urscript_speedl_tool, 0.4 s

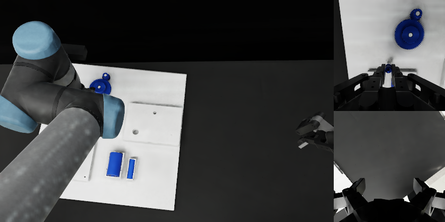R 271 539 117, 2 100 1, 77 -1 -64, 85. L -239 786 326, 0 100 -1, 99 0 -10, 12. Camera 848, 0 93 36, 100 0 0

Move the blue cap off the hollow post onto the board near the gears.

speedl(in_tool([0.000, 0.000, 0.000, 0.00, 0.00, 0.00]), a=5) # right
rq_move(0) # right
speedl(in_tool([0.009, 0.100, 0.041, -0.01, 0.03, 0.00]), a=5) # left
rq_move(255) # left
